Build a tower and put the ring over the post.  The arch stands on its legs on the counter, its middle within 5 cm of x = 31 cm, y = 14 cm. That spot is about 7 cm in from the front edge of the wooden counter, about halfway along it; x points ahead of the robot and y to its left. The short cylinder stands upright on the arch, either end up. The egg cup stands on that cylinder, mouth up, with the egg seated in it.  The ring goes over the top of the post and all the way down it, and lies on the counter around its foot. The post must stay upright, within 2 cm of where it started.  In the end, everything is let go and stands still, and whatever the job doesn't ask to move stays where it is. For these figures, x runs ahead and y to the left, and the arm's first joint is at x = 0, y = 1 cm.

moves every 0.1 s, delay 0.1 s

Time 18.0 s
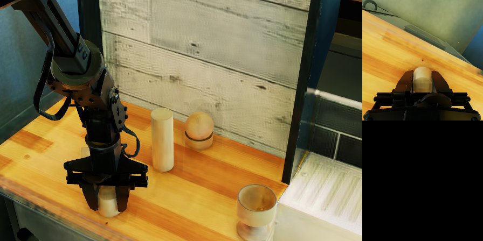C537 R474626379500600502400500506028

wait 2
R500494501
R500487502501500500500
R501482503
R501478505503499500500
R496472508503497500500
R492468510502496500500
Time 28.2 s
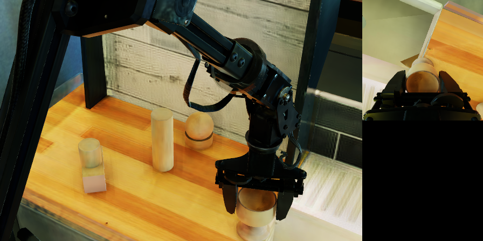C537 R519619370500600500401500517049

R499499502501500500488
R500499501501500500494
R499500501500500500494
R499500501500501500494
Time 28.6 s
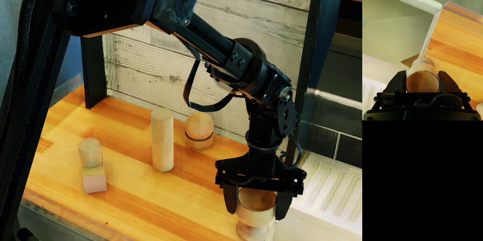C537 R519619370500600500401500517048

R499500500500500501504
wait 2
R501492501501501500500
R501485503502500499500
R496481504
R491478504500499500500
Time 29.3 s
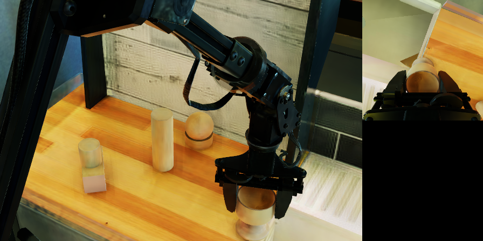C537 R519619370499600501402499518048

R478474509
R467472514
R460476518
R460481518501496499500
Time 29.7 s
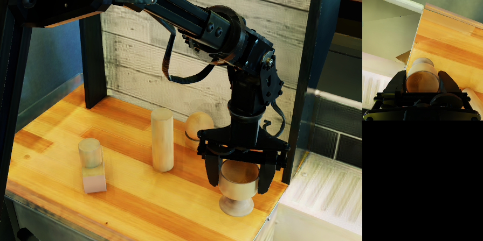C537 R512609373499600501402499521048

R461485516500496500500
R473489511500496500500
R473489511500496499500
R469488513
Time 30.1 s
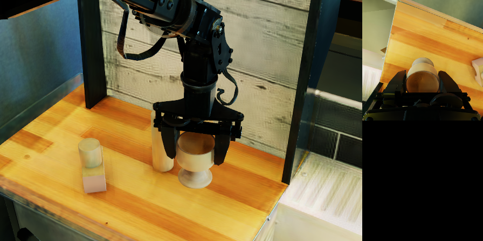C537 R500605379499600501402499520048

R464485516500496498500
R475489512501495498500
R475489511501496498500
R471487512
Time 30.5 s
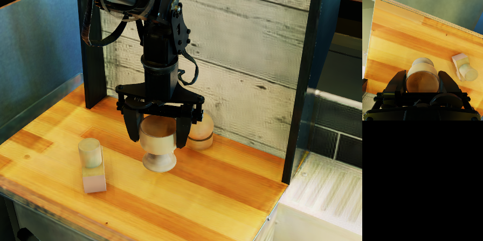C537 R489602383498600501402498520048

R464485515501496499500
R473489512501495499500
R473495511500496499500
R470498511498498499500
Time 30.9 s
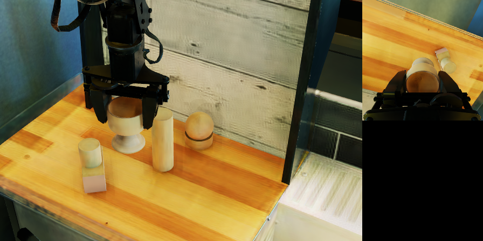C537 R480599387498600501402498520048

R468500511498497499500
R476501508499496499500
R482506506499496499500
R486507507
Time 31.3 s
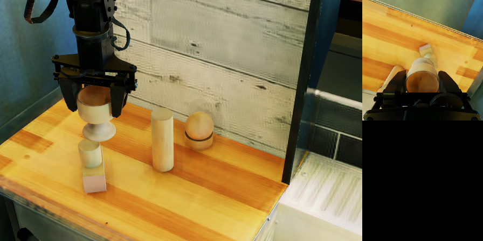C537 R470598391498600501402498519048

R490505506501498498500
R494507503
R496509501
R498509500
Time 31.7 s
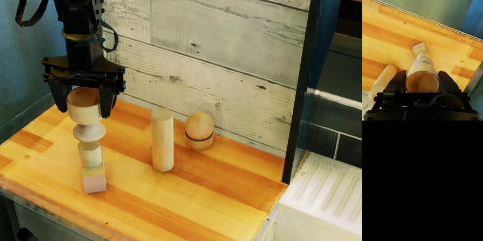C537 R467599393498600502402498519048

R499509500498498498500
R498509499
R498509499
R499507499
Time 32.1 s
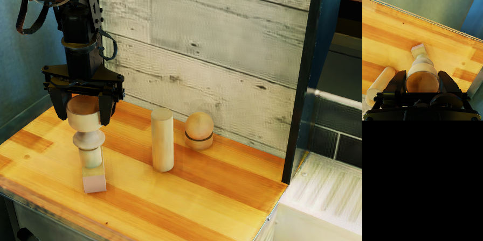C537 R467603393498600501402498519048

R499504500
R500503500
hold
hold
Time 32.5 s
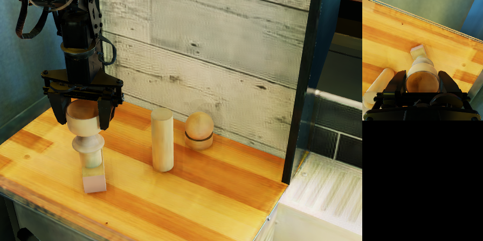C537 R466604393498600500402498519048

hold
R500501500500499499514
R499501500500499500508
R500501500500500500506
R500500500
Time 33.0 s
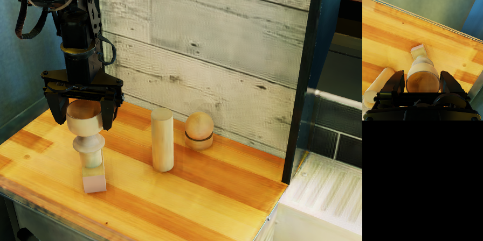C537 R467604393499600501402499518055

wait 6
R500492501501500499500
R500483502502500499500
R500478503
R499476501502501500500
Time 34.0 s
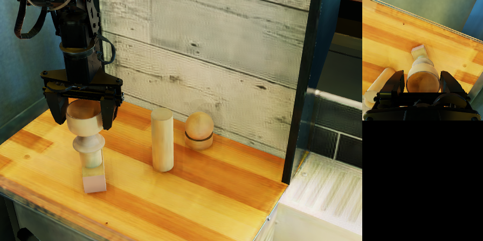C537 R467603393500600500402500518055

R506475504505504500500
R513476505506505499500
R524484512507507499500
R532490518507509499500
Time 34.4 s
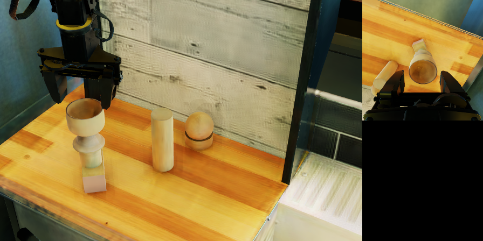C537 R467596395501600505402500520055

R528496513505508499500
R530500513505507498500
R533502516507506498500
R539502520508507497500
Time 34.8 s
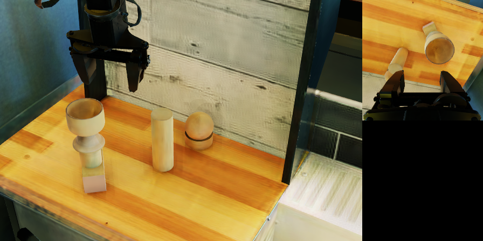C537 R477593400504599514404500528055

R529502512505506498500
R529505511505507498500
R532508515507508498500
R538510518507509497500
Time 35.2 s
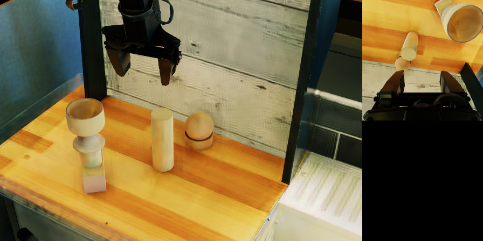C537 R487595406508597523406500535055

R528508510504507499500
R524516507504507499500
R524520508506507498500
R524522507504507498500
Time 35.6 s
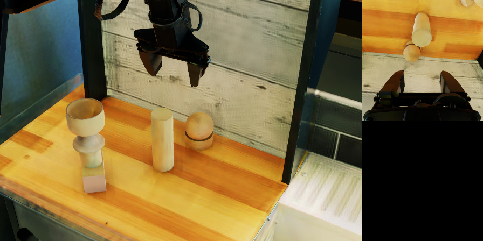C537 R495598411513595529409499541055

R517515502501505499500
R511514501501504499500
R509513502502503499500
R508514500501502499500
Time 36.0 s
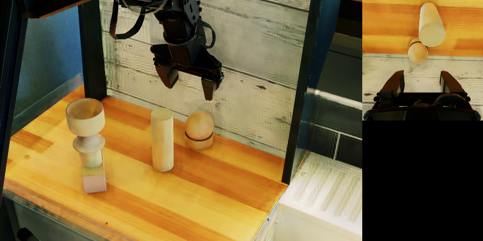C537 R500605414517593532412500547055

R507513499
R507510499501502500500
R506509499
R506509498
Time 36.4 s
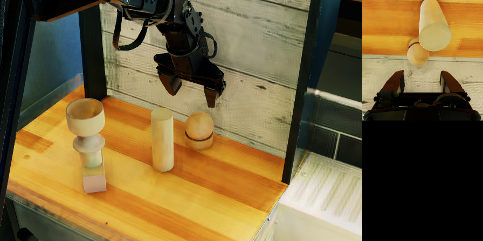C537 R501609415518592534412500547055

R506509499500503500500
R506509499
R505506499
R505503498
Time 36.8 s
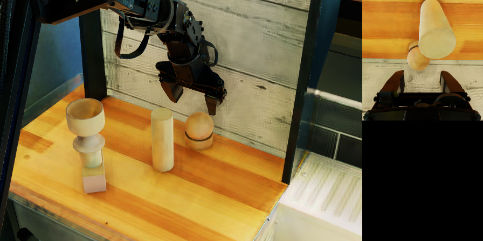C537 R502612415519592534413500549055

R505500499
R505500499
R505499499
R505499499
R504500498
R503501499
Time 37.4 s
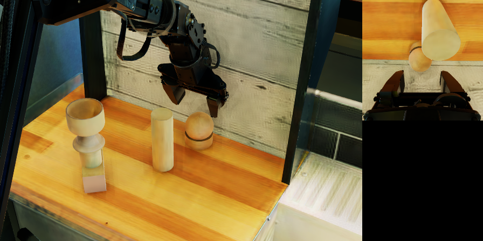C537 R503612415519592534413500549055

hold
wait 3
R499507500
R500513500
R500516499
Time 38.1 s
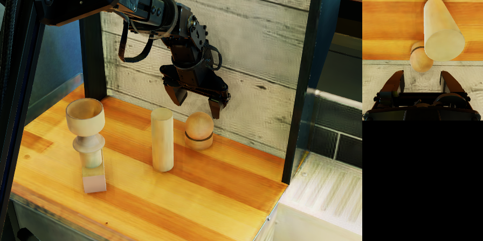C537 R503614415519592534413500550055

R500514499
R500512499
R500509499500500500500
R500508499
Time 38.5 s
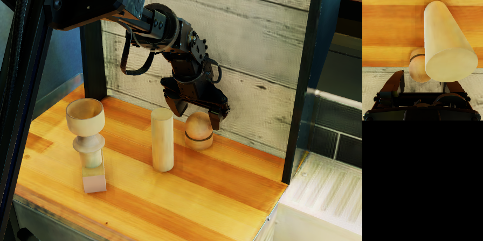C537 R503618415519592534413500550055

R500508499
R500508499
R500507498
R499506499
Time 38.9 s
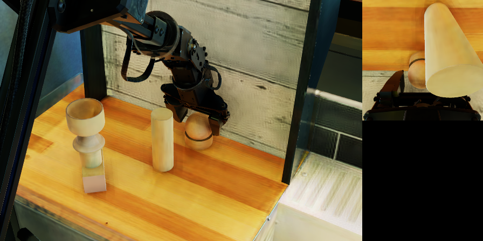C537 R503621415519592535413500550055

R500504499500500500494
R500502499500500500494
R499500500500500500488
R499500500500500500488
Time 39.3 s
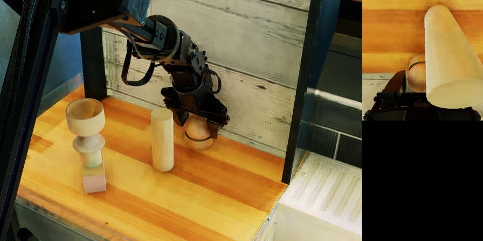C537 R503622415519592535413500550048

R500500499500500500488
R500500499500500500488
R500500499500500500488
R499500500500500500494
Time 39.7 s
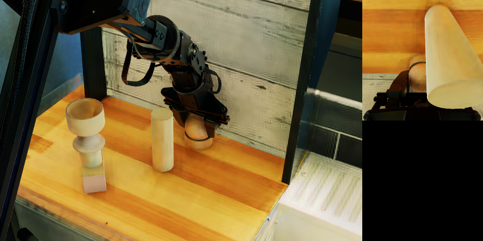C537 R503622415520592535413500550040

R499500500500500500494
R500500499500500500494
R500500500500500500504
hold
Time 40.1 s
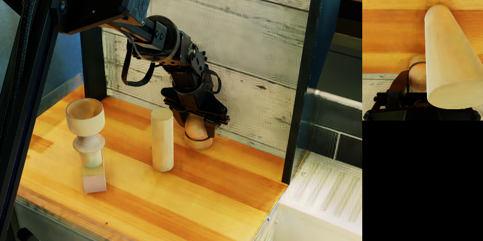C537 R503622415520592535413500550040

hold
R503496498501500500500
R506492497502500500500
R512494491
R515496488
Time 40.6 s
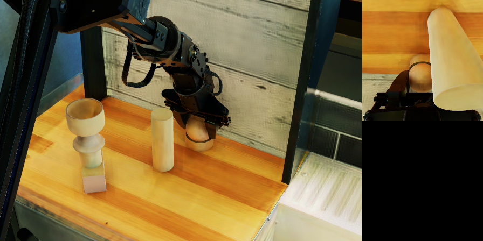C537 R504622413520592535413500549040

R514497489
R512497491
R509497492
R507496494
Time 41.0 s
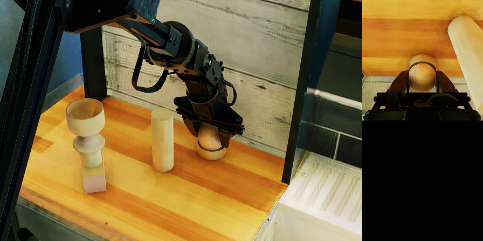C537 R508622409520592534413500549040

R507497495
R506496497
R505497496
R505497495
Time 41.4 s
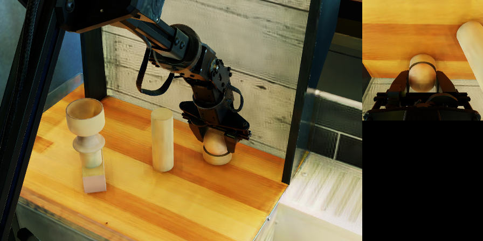C537 R510622406519592534413500549040

R504497496
R503497498
R502497500
R501497502
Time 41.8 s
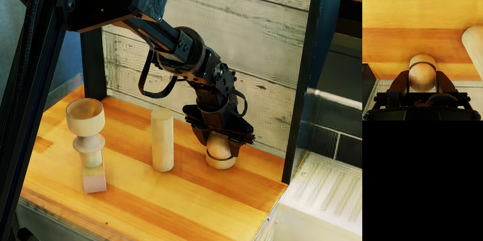C537 R511622404519592534413500549040

R501497502
R500498502
R501497502
R501497502
R500498502
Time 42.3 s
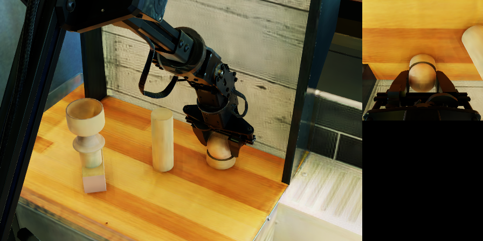C537 R511622404519592534413500550040

R500498501
R500498501
R500498501
R500500501
R500500500
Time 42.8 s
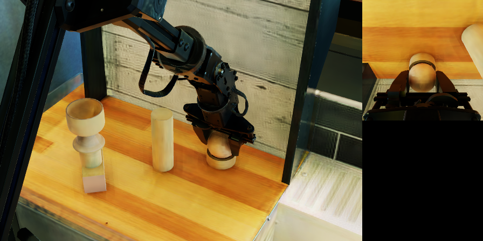C537 R511622404519592535413499550040

hold
R500496499499499499500
R501491499
R501482501
R501477501
R492467500500496500500
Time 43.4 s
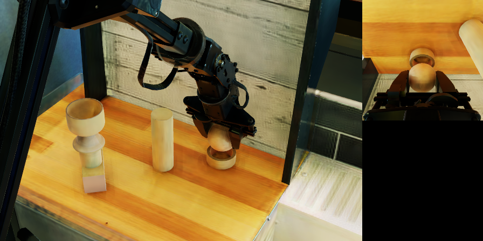C537 R511619405519592535413499550040

R485458500500492500500
R474455497501491500500
R466456494501491500500
R461467492500492500500
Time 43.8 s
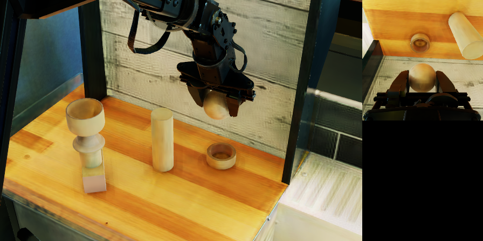C537 R508603403517591537410500544040

R459476494500491499500
R460482492499491499500
R459486492499492500500
R459488492499492499500
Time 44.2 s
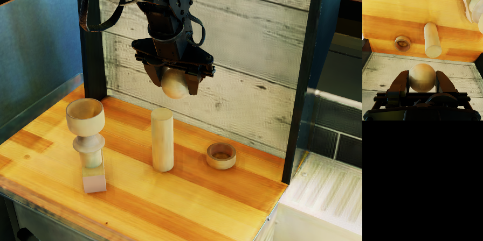C537 R494594401513591539407498536040

R458489491499491499500
R469493494499493499500
R469495494500493499500
R465498493499493499500
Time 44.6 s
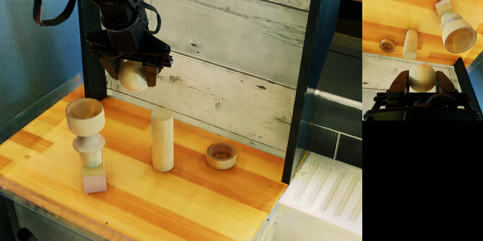C537 R482590398510591540404498529040

R463498493500492499500
R472498496500493499500
R479506496498495499500
R484511496498496498500
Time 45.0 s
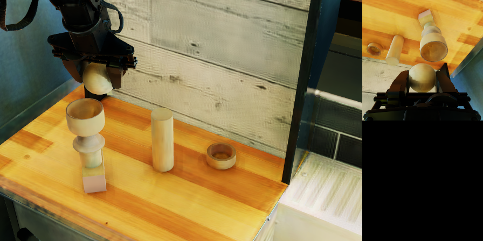C537 R472590396508591540403498523040

R485514496497495498500
R490511497498496499500
R493510499499497499500
R495512498498498499500
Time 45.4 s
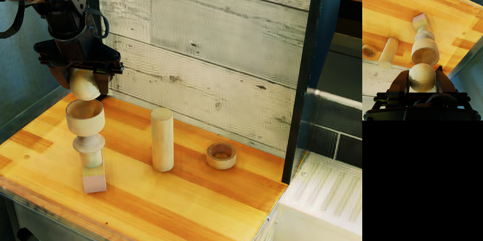C537 R468591396507591540402499520040

R495512498498498499500
R496512498498498499500
R497512498498498499500
R496512498498497499500
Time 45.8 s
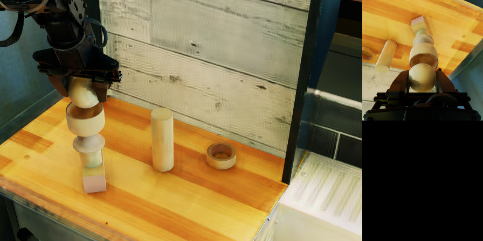C537 R468595396507591540402498520040

R496510499499497499500
R497507499
R497506498
R497504499
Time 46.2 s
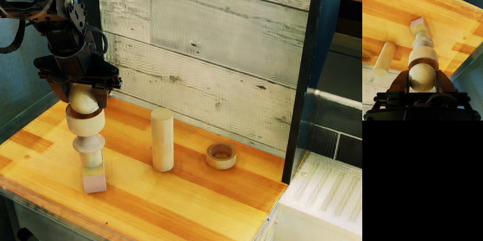C537 R467596396506591540402498519040

R497504499
R497504499
R497504499
R498503499
R499502499
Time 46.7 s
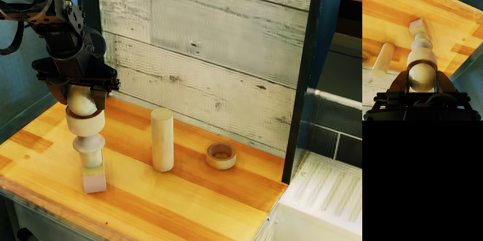C537 R467597396506592540402498519040

hold
hold
hold
hold
R500500499499500500516
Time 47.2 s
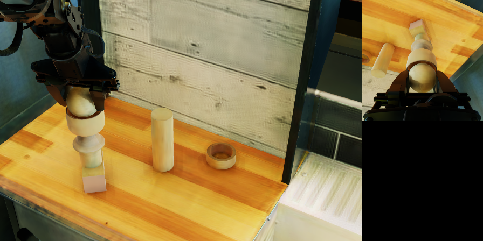C537 R467597395506592539402499518040

R500500500499501500516
R500500500500501500512
hold
hold
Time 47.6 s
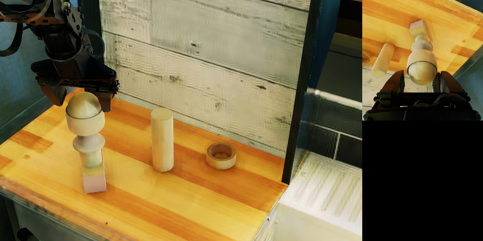C537 R467598395507592539402500517055

hold
hold
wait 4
R500492502501500500500
R499484503503500501500
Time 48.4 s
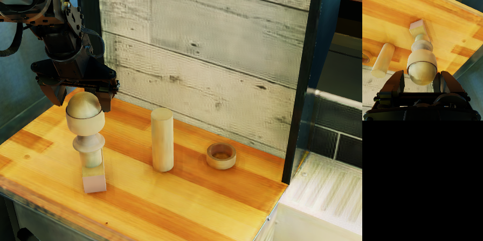C537 R467598395507592539402500518056

R504479501504499500500
R508475502505497500500
R514476503507497500500
R517479505508498500500
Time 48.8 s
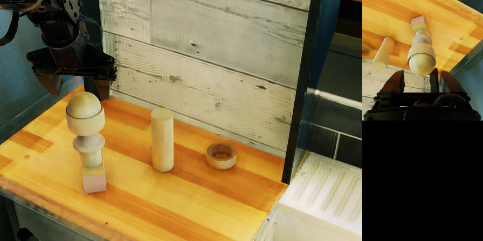C537 R466592396505591542401501512056

R530489507508497500500
R538499508508495500500
R543504506507498500500
R545507505506499501500
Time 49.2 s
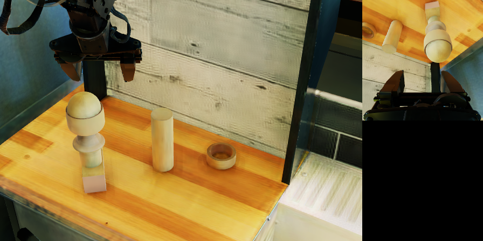C537 R473588398501586551400501500056

R545512505506497502500
R547513505507497502500
R538510502505501501500
R535512501505501502500
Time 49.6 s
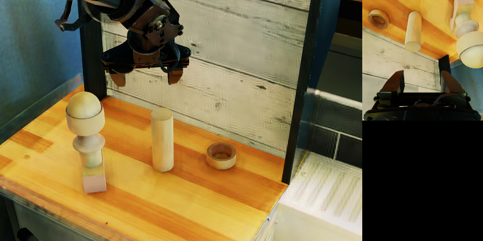C537 R487592401494580559401500489056

R535515504507496502500
R541520504507496502500
R533517501504500502500
R529520500505500503500
